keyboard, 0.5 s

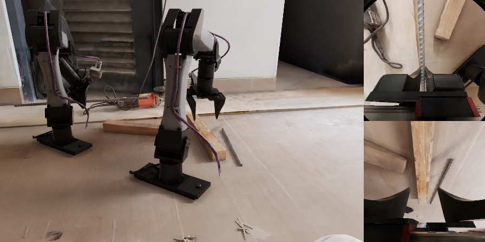R 84 373 1026, -5 98 18, 97 1 24, 82. L -400 374 1163, 54 84 6, 11 0 -99, 10. Camera 464, 0 36 93, 100 0 0

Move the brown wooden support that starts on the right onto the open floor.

R> a4 f43 w1 i6 e1 j1 L> x10
